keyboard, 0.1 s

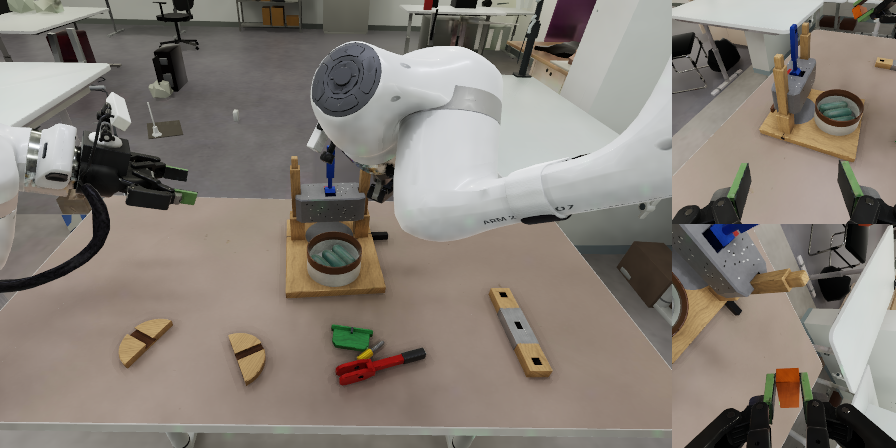R 119 318 568, 32 66 68, 38 -75 54, 22. L -244 343 548, 79 44 42, 47 0 -88, 81. Camera 563, 2 61 79, 100 -3 0

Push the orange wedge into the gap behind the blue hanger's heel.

R> a5 f1 w4 i3 e1 j3 x22
